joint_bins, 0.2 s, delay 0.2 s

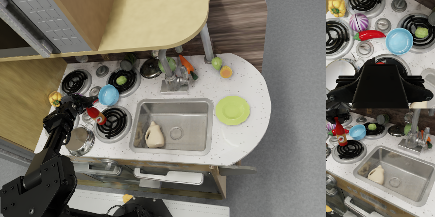R joints 33 0 31 7 21 -7, 298 207 134, 49 36 -80, 60 -80 1, 16. Camera 5 -251 702, 43 32 -84, 17 -95 -27

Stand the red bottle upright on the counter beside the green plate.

127 128 127 128 128 127 0
